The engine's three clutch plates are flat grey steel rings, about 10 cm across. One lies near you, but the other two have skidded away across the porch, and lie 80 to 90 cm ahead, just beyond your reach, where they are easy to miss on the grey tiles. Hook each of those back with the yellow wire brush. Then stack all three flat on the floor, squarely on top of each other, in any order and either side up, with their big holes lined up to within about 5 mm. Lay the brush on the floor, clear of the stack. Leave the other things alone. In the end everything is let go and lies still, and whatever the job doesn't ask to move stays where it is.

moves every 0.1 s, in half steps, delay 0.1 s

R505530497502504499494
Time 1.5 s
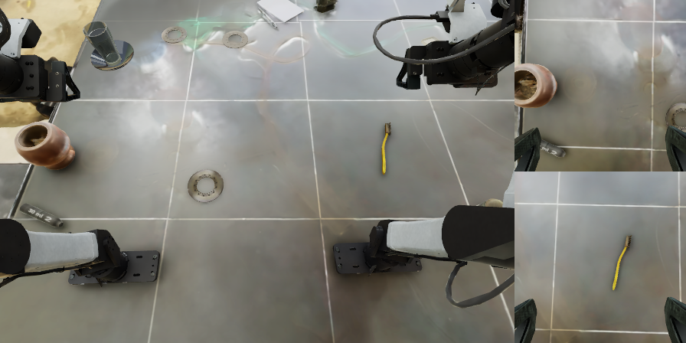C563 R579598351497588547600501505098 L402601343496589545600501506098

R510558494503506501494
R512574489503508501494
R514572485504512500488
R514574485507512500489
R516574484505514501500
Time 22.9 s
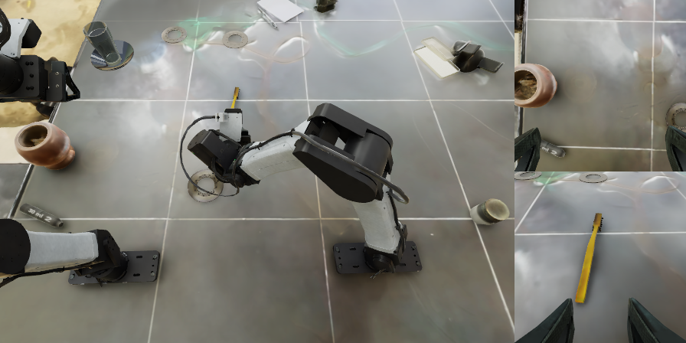C563 R482662367501543590600498500043 L402601343496589545600501506098

R472542551502522503500
R478532550504522507500
R480528546505520509500
R489524534502516508500
R493524525501512506500
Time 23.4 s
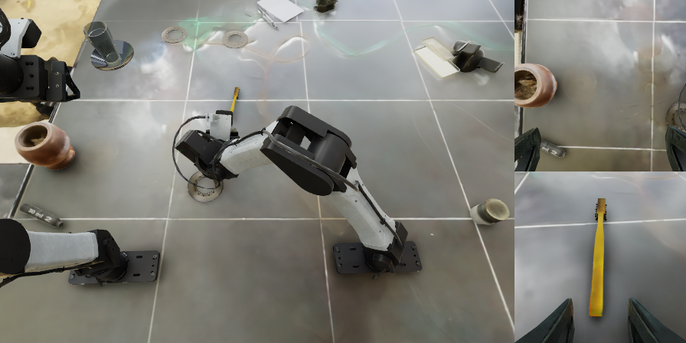C563 R477672374511544589599497489043 L402601343496589545600501506098

R498522517503508505500
R499522514502506503500
R499516514
R498508513
R498508513500502504494
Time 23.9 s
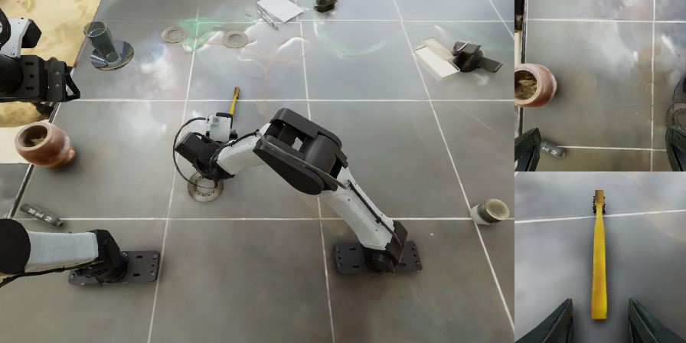C563 R477675374513543589599497487043 L402601343496589545600501506098

R498508513500502504494
R499508510499502503487
R501510509498502501487
R498508508498502501487
R500506504498502501487
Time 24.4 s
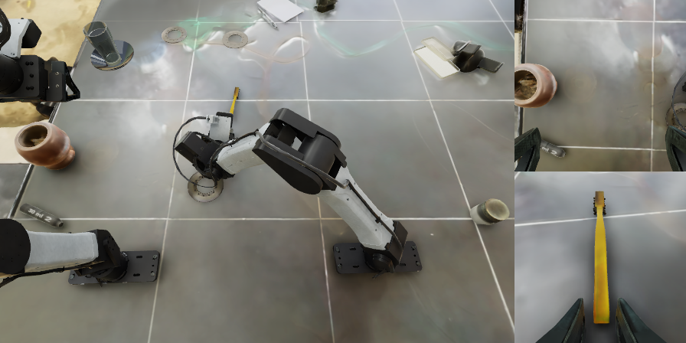C563 R476675375513543590599499486024 L402601343496589545600501506098

R501506502498500501488
R502506499497500499491
R502506499499498498493
R500506500499498498494
R502506499499498498495
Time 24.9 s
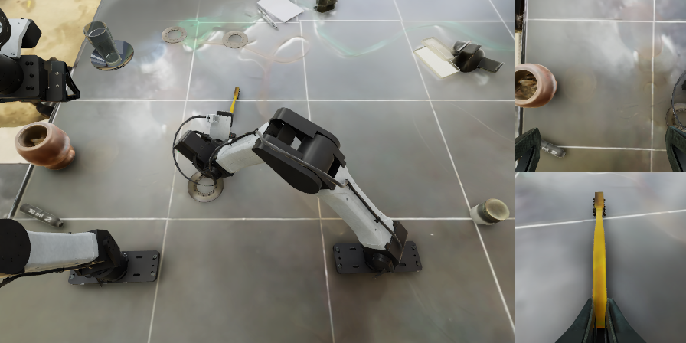C563 R477675376513543590599500485011 L402601343496589545600501506098

R501506497499498498495
R501474502503498498504
R501442506508496498500
R507416519511494496500
R510388529515492498500
R511378551513488502500
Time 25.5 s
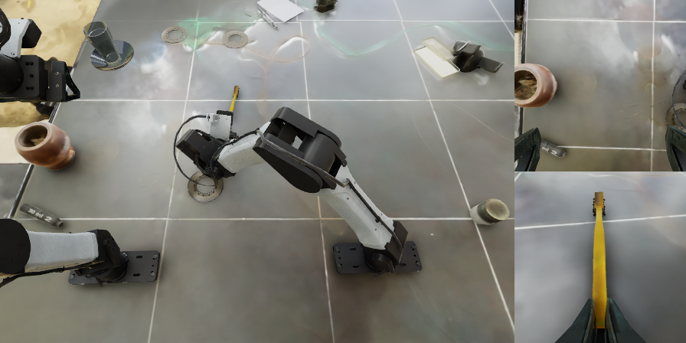C563 R477674378512541590599498488011 L402601343496589545600501506098

R513382566508484502500
R514402568504482500500
R515422570501478497500
R509430568501474497500
R507426572500472500500
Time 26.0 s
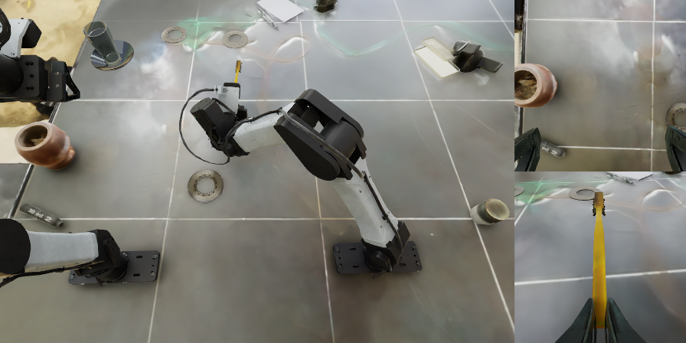C563 R482663392506539592600498494011 L402601343496589545600501506098

R499424554502476503500
R493420560506474506500
R485414571509472511500
R485412582509470511500
R489422564508478509500
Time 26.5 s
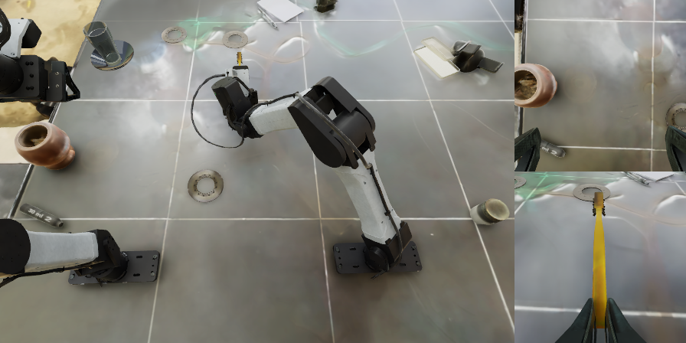C563 R487661407493544590600497509011 L402601343496589545600501506098

R490446563506476506500
R490470566505474504500
R487486574502470503500
R496492560501476502500
R496490560501476502500
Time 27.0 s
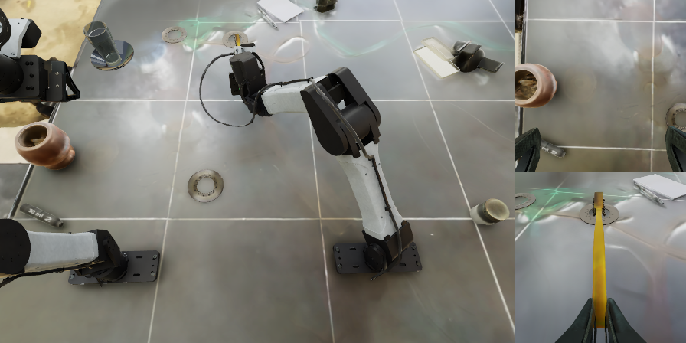C563 R490659421483544588598500519011 L402601343496589545600501506098

R491486565501474502500
R488486571503472501500
R493486560503476501500
R494486550503478501500
R488482544504478502500
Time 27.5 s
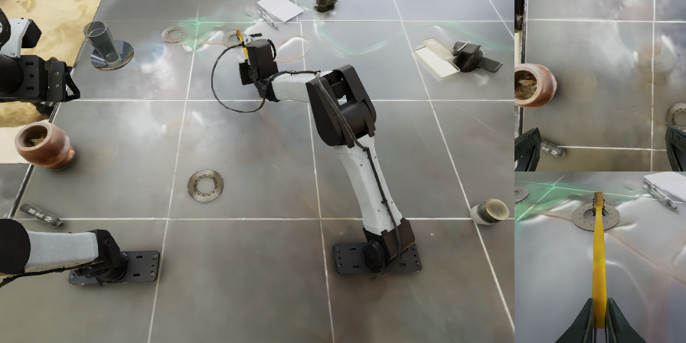C563 R493663434475546585596500529011 L402601343496589545600501506098

R484476540504480502500
R488476535504482502500
R489474529505484501500
R489474525505486501500
R489474520505488501500
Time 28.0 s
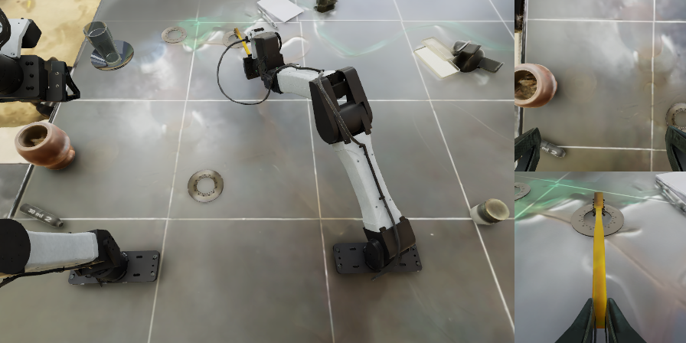C563 R494665442467547582593501537011 L402601343496589545600501506098

R488474519505490501500
R489474520505492501500
R491474521505492501500
R493472516505492501500
R493472511505494501500
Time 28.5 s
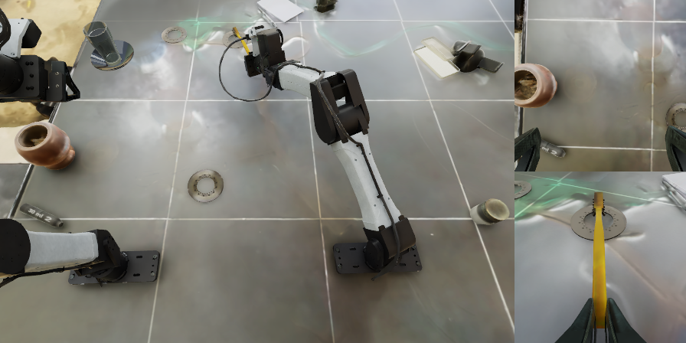C563 R494666445464548580591501541011 L402601343496589545600501506098

R490470506505496501500
R489470504506496503500
R489470504505496501500
R489470504505496501500
R490472503505498501500
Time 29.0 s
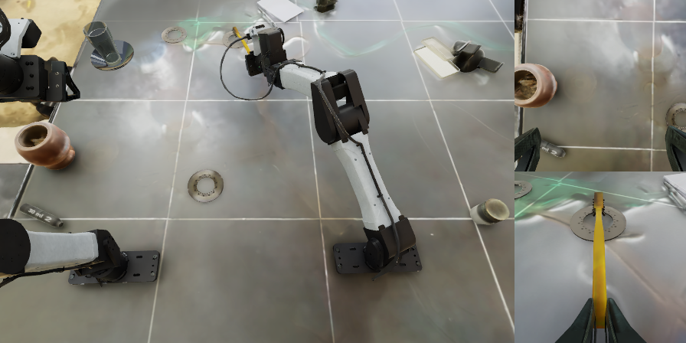C563 R494666446463548580591501542011 L402601343496589545600501506098

R492480502
R496488500
R496488500
R498490501
R498490501
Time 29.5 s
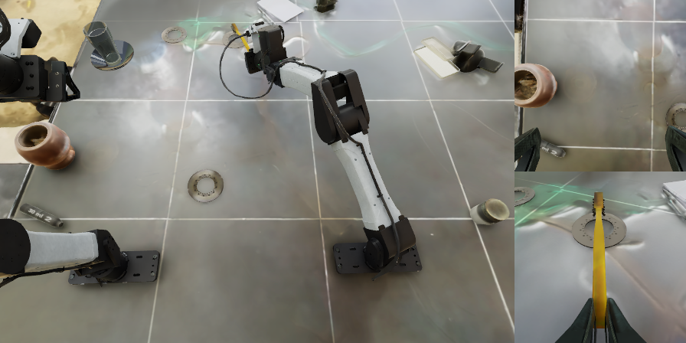C563 R494664446463546580591500542011 L402601343496589545600501506098

R500490500
R500494500
R500494500
R500494500
R500494500
R500494500
R500496500
R500494500
R500494500
R500496500
R500494500
R500496500
R496518509494500497500
R491542517487500494500
R489558520491500496500
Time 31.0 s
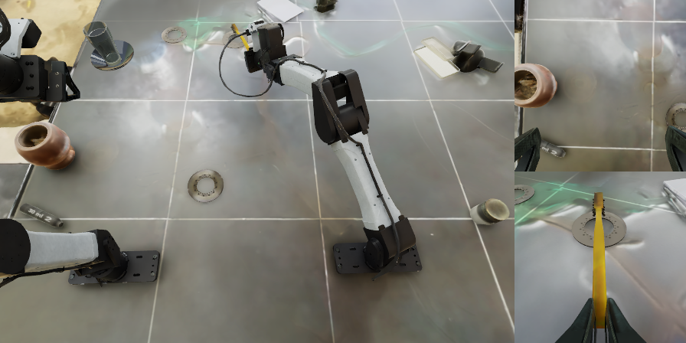C563 R493662447463548579591500542011 L402601343496589545600501506098

R494596510488500495500
R502620499487500494500
R501614495488500495500
R502582496494500497500
R501554497
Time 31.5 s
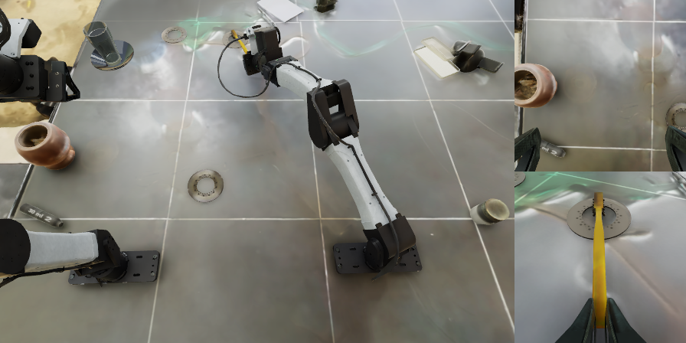C563 R492671449464552578591500542011 L402601343496589545600501506098

R506542490491500496500
R514544480484498493500
R526544462481498490500
R537540444479498491500
R546534427482496492500
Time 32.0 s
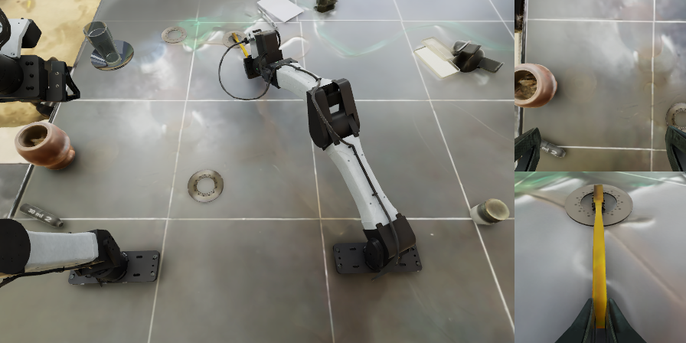C563 R494674446465556575591500542011 L402601343496589545600501506098

R553530423484496493500
R548526440487496494500
R550524439488496495500
R553524432489496497500
R547522441489496497500
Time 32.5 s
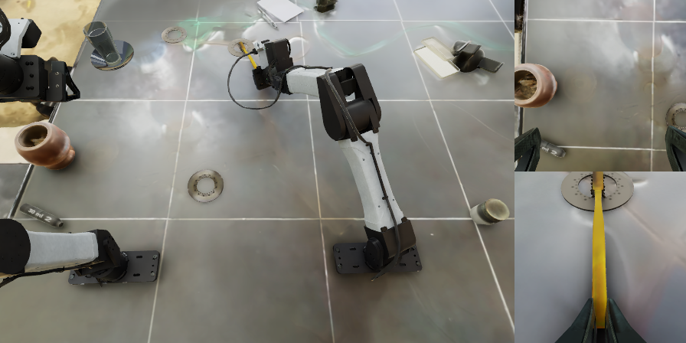C563 R502675434465561571590500544011 L402601343496589545600501506098

R547520438489496497500
R551520432491496496500
R544518440492496498500
R546518436492496498500
R550518430492496498500
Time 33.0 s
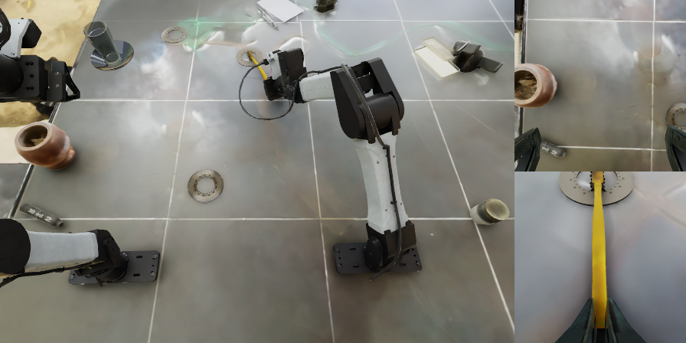C563 R510676423465564568589500545011 L402601343496589545600501506098

R545518437492496498500
R546518436492496498500
R550520430494496497500
R544518436494496497500
R545520435492496498500
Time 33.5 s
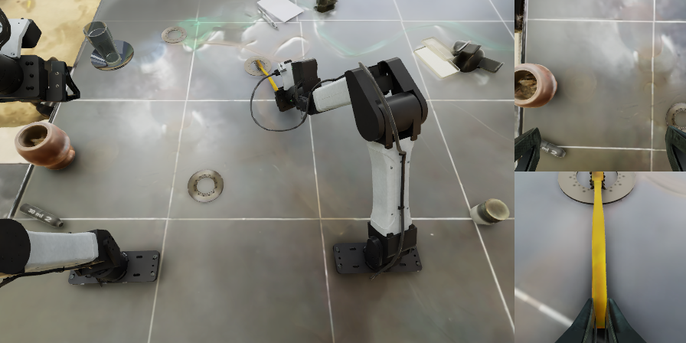C563 R519676411465566566588500547011 L402601343496589545600501506098

R550520427493494500500
R543520434493496500500
R545520430492496498500
R547520425492494498500
R542520432492496498500
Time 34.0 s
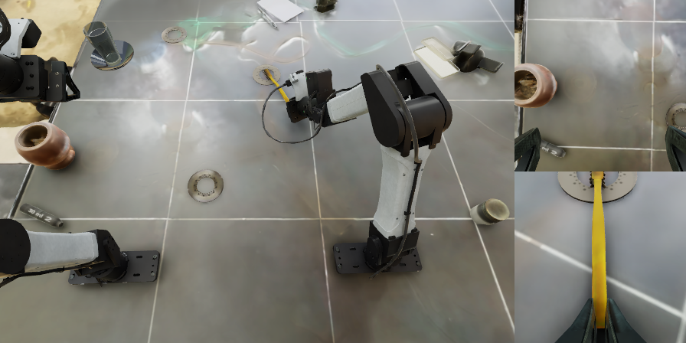C563 R527676400465567565588500548011 L402601343496589545600501506098

R544520433493496500500
R547522425493494500500
R542522432493494500500
R541522428492494498500
R545522421492494498500
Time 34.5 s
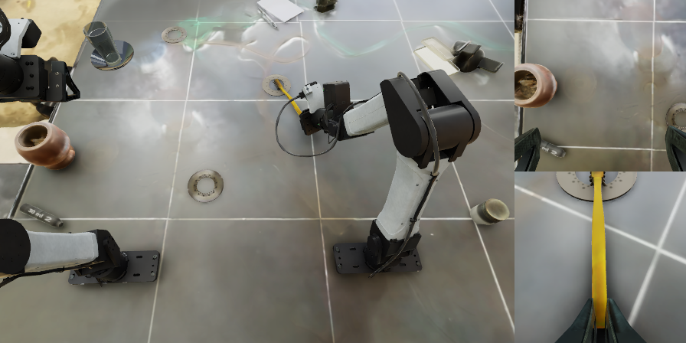C563 R535676390464568564587500549011 L402601343496589545600501506098

R540522429492496498500
R541524428489494497500
R544524419488494495500
R539524427489494497500
R540524421486494496500
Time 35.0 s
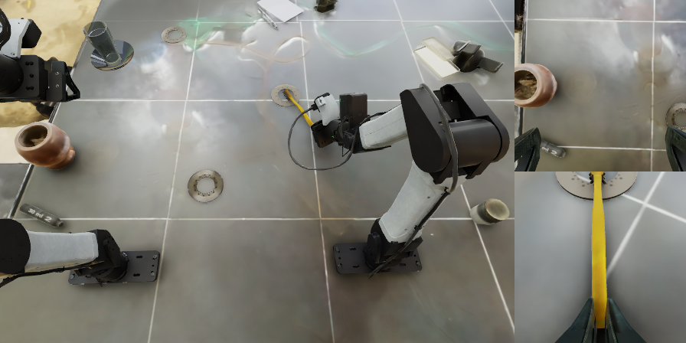C563 R545676377465570562586499551011 L402601343496589545600501506098

R542526416484494496500
R537526423486494496500
R533526430486494496500
R531526426484494496500
R531526429483494494500
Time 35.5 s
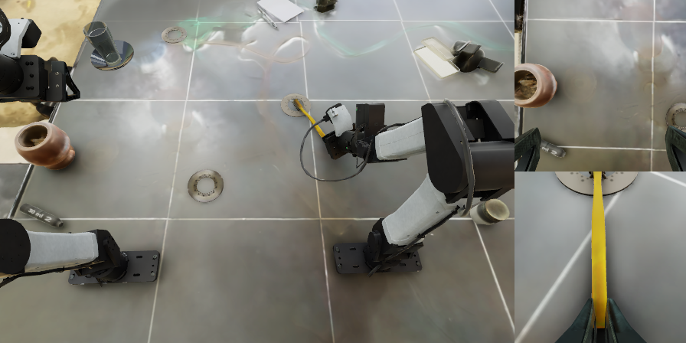C563 R552676368466574558585499552011 L402601343496589545600501506098

R526526437484494496500
R514506453486496496500
R508486461490496499500
R499464475497498502500
R498448492506498506500
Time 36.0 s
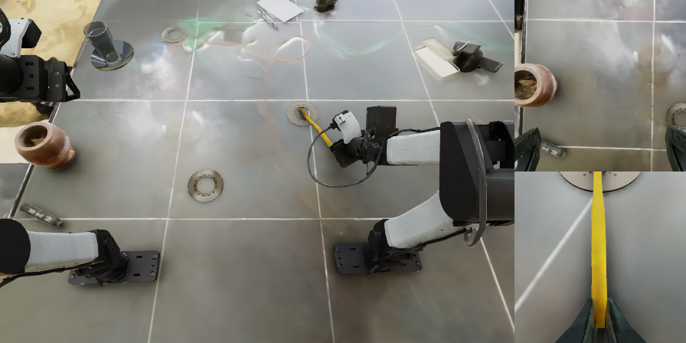C563 R556673359467579551584500554011 L402601343496589545600501506098

R493430511517498513500
R487420521524498518500
R487446514518498515500
R490474506507498512500
R494494501501500509500
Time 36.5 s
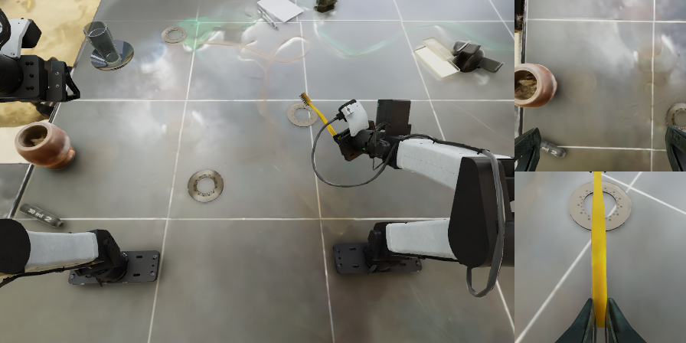C563 R555662361463571560584498555011 L402601343496589545600501506098

R497498502500502507500
R497498502500502507500
R497498502500502507500
R498500501499500505500
hold
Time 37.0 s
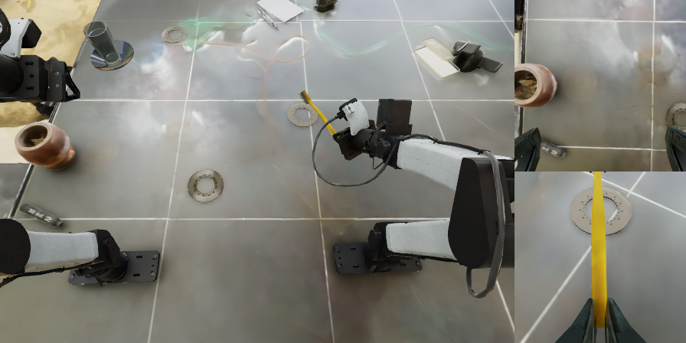C563 R554661362461570560584500554011 L402601343496589545600501506098

hold
hold
hold
hold
hold
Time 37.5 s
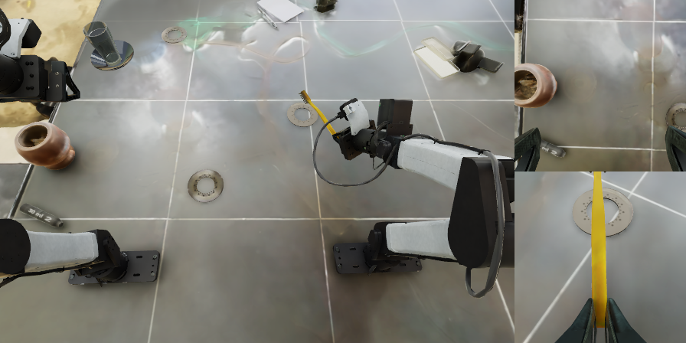C563 R554661361460569560584501555011 L402601343496589545600501506098

hold
hold
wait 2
R473500513500508500500
R445502525499514498500
R429506529495520499500
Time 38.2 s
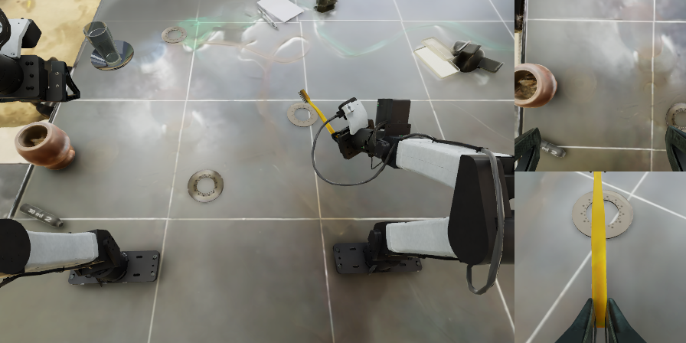C563 R552661363460569561584501554011 L402601343496589545600501506098

R433510532494528497500
R438510536493534495500
R440508537494536494500
R441506538497536495500
R442504540497536495500
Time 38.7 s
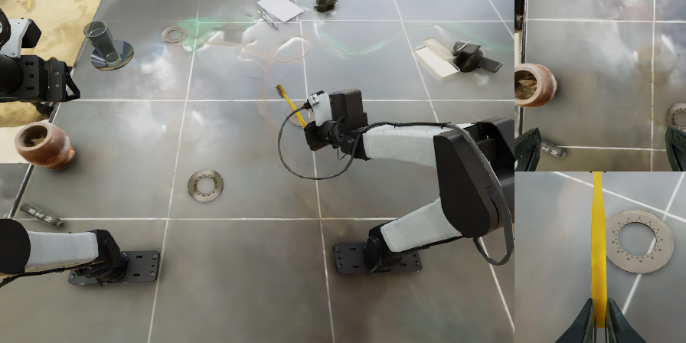C563 R533662369466572560588502547011 L402601343496589545600501506098

R442504540500536496500
R439504538500536496500
R440508532497534495500
R440508532496534493500
R441506534499534494500
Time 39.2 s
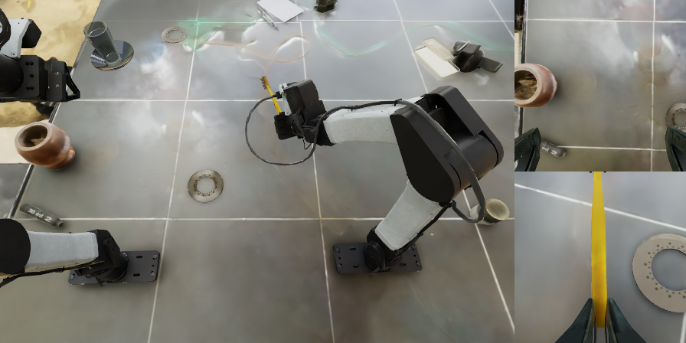C563 R517663377476574563594502534011 L402601343496589545600501506098

R437504534500534496500
R437506532500532496500
R436504533501532495500
R436504533501532495500
R436504533502530496500
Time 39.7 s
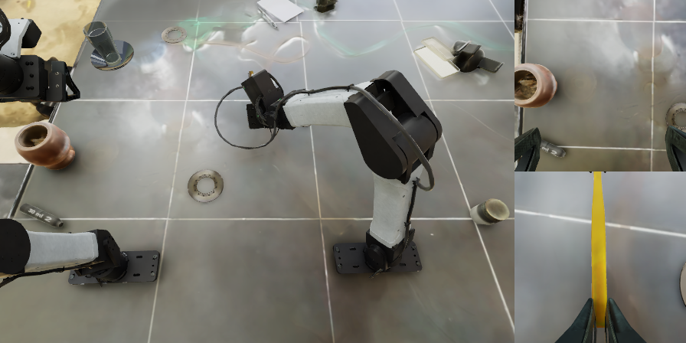C563 R501665384487577562598502519011 L402601343496589545600501506098

R435504531502530496500
R433504532502530496500
R430504531502528496500
R429510529505528497500
R431518528505528497500
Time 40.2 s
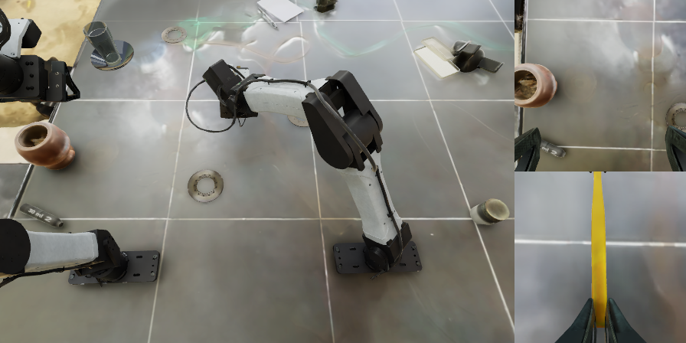C563 R484666391497579561600501504011 L402601343496589545600501506098

R453518518505522497500
R468532512505518497500
R480540509506516494500
R487546505505512493500
R494552494504508491500
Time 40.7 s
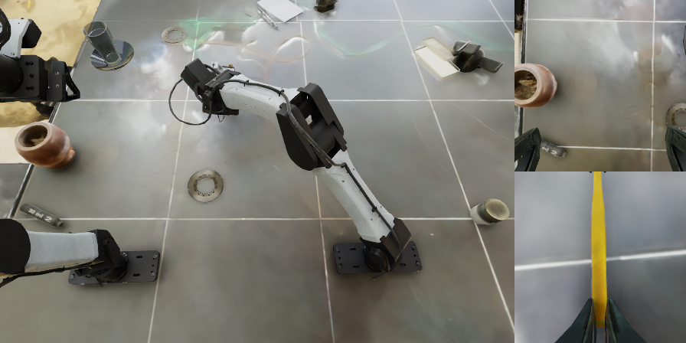C563 R474671397501579561600503493011 L402601343496589545600501506098

R501536490503506489500
R500516493504504491500
R500512493502504492524
R504510491502502492524
R504510491504502491514
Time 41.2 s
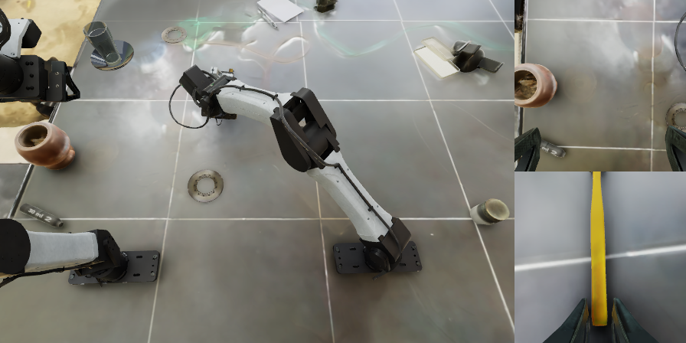C563 R473675397503579561600503491027 L402601343496589545600501506098

R506512490504502491500
R504512491502502492500
R506514490500502493500
R507498484494500494500 L521518513504502500494
R506478478491500496500 L541536527510502501494
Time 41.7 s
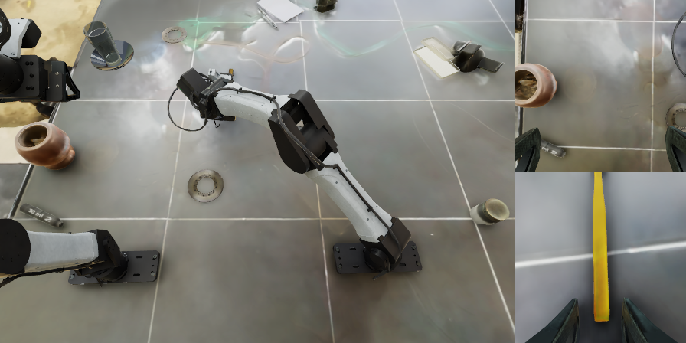C563 R473675396506578562600500490034 L402601343496589545600501505097

R498456476489500502500 L556550530513502499500
R489454485494500506500 L538532513509498499500
R481442488495500512509 L536530510509494499494
R479430484494498513509 L541532523513496499494
R479422480490498515500 L554546526513498499500
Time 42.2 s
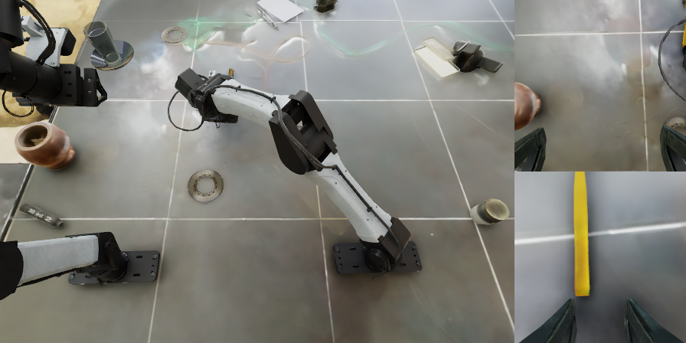C563 R476673391512582556599492489041 L412609350499585553600501501089

R477430488496498516500 L536534514507496500500
R489434493495496519500 L533534513507494500494
R508436491490494515500 L536534523514494501494
R524426489487492514500 L550546527514496501500
R519424493492492514500 L530536513507494500500
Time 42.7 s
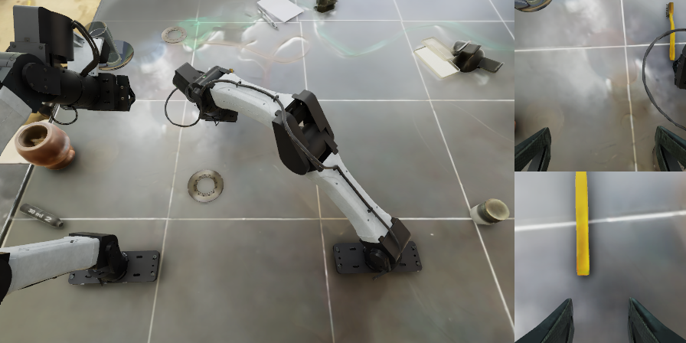C563 R476670387510586550599493491043 L423618357501580560600500498082

R542426506491490512500 L530534515509494499494
R565436509488486511500 L536538526513496499494
R579442512485484511500 L551552528512498500495
R555442512491486512500 L531544514505496501500
R550444510491482512500 L531548517504496502493
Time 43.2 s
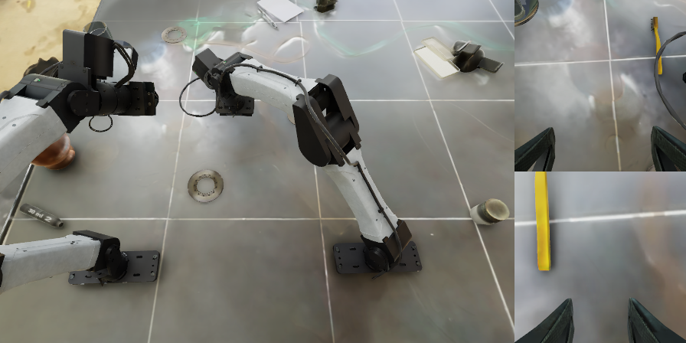C563 R490664388508591541600494494043 L434626362503574568600499496075

R556448505490478510500 L537548527508496502493
R568450502487476510500 L549558532511498503500
R551448508493482511500 L531552517504496502500
R553454511494482513505 L530552515505496504494
R560462507491480512505 L538548526510496501494
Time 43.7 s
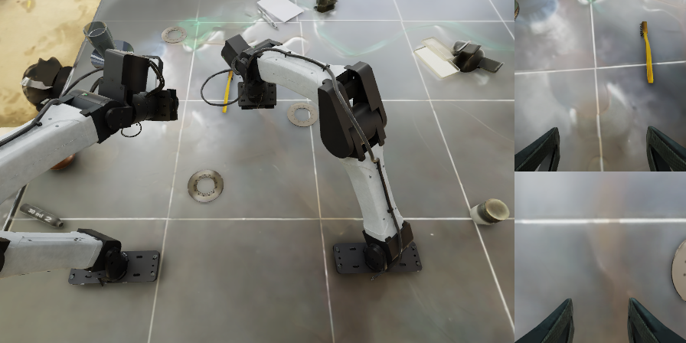C563 R501662389505594534600494501044 L442633368505568573600499495067

R570468501487476510500 L549560529509498504500
R552464507493480511500 L529554514503496505500
R552466507493480511500 L528552516505496504494
R558470504490478510500 L536548526510496501494
R567474500488476511500 L547562529509500504500
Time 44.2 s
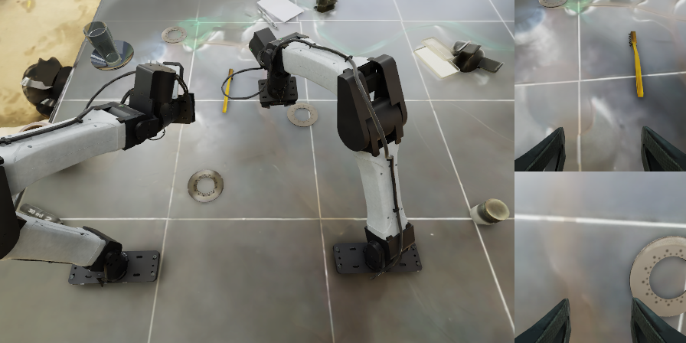C563 R515664391502597525599495510047 L453641376507559580600498493058

R556470500492482509500 L529556514
R556470500493480508500 L529552514505498504494
R558470501493478508500 L539548524510498501494
R563474498492476509500 L546560524509500504500
R556472500493480508500 L531556514503498505500
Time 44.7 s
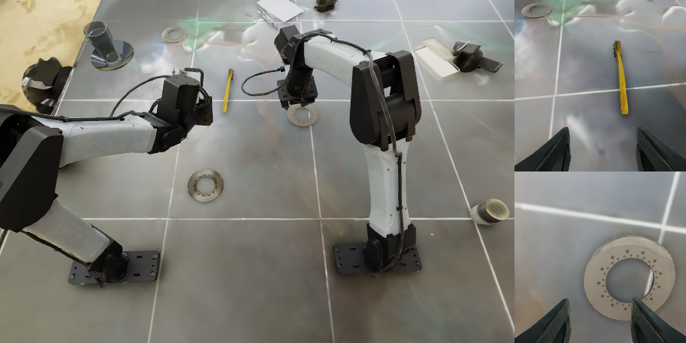C563 R528666392502599517598495517047 L461649381508554584600498491052

R547470501494482510500 L524540514505498504494
R535472501496482509500 L524526518508498502494
R529472502497484511500 L526526517508498502495
R526472506499486510500 L525522516505498501500
R523474508501488509500 L522510518507498500500
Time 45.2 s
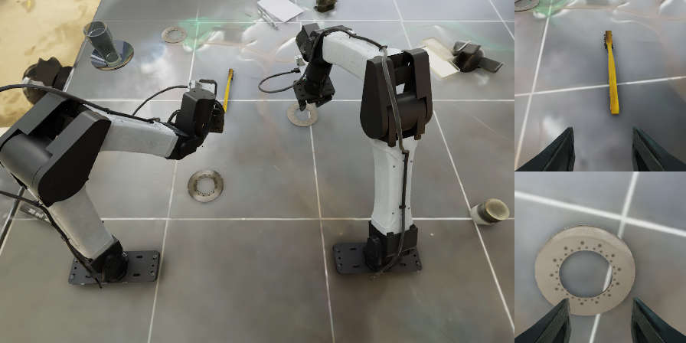C563 R539667392502599510597496524047 L467659384508552585600500490046

R517474509502490511500 L520502519509498499500
R511474507502490511500 L519502517507498500500
R511476507502492511500 L518504515505498501500
R510476510502492511500 L519504517507500500500
R510478510501492509500 L519502517507500500500
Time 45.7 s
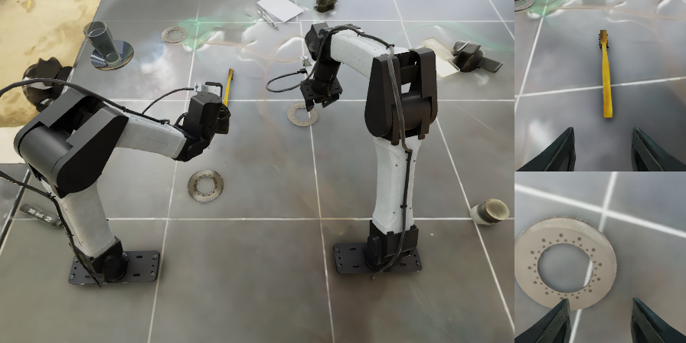C563 R544667392502600508596496527047 L470661386509549587600499491045

R507478512502494511500 L516502512
R502480511503494510500 L511498507
R498484508502496511500 L509494508
R495484507502496511500 L508494509
R495484507502496511500 L509494508
